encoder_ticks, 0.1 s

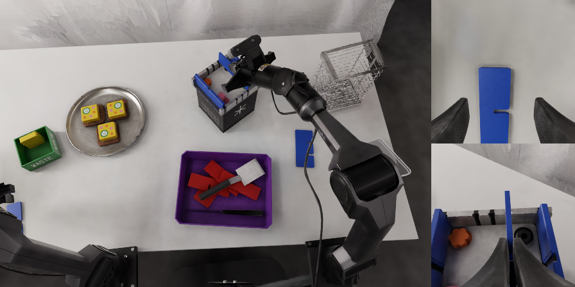R joints 22 110 -88 38 24 -44, 503 -54 220, 65 49 -58, 60 -80 0, 5. L joints 67 111 -76 -3 59 47, 186 618 85, 4 1 -100, 29 -96 0, 56. Camera -2 0 906, 38 1 -93, -4 -100 -2
2294,3305,1042,2484,2323,1543,5,2810,3316,1185,2012,2720,2582,56

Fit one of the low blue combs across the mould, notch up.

2294,3305,1042,2485,2323,1542,0,2821,3344,1164,2034,2729,2600,56
